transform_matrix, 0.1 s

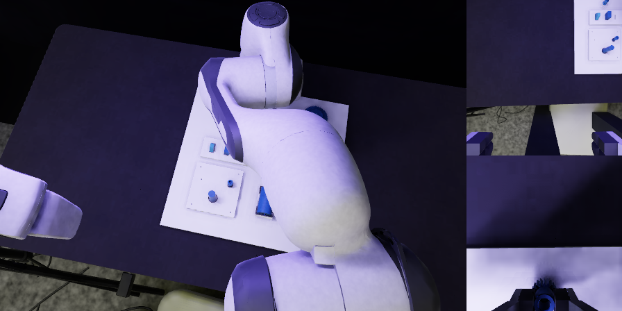R 736 -11 37, 0 0 -100, 2 -100 0, 14. L 326 253 314, -1 -1 -100, 1 -100 1, 78. Camera 305 -50 807, 33 7 -94, 22 -98 0
right matrix: 1.000 0.016 0.002 0.736 0.016 -1.000 0.000 -0.011 0.002 0.000 -1.000 0.037; gripper: 0.014
left matrix: 1.000 0.007 -0.013 0.326 0.007 -1.000 -0.011 0.253 -0.013 0.011 -1.000 0.314; gripper: 0.078

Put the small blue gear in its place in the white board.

right matrix: 1.000 0.015 0.003 0.732 0.015 -1.000 0.000 -0.012 0.003 0.000 -1.000 0.026; gripper: 0.000
